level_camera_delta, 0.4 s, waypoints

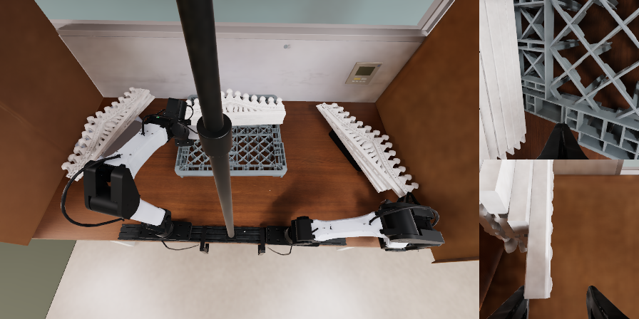R 663 761 272, 32 0 95, 0 -100 0, 40. L -206 687 518, 10 86 51, 4 50 -86, 0. Camera 863, 0 86 50, 100 0 0

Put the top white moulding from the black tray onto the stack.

R492510517500499502501 L500500500500500500500
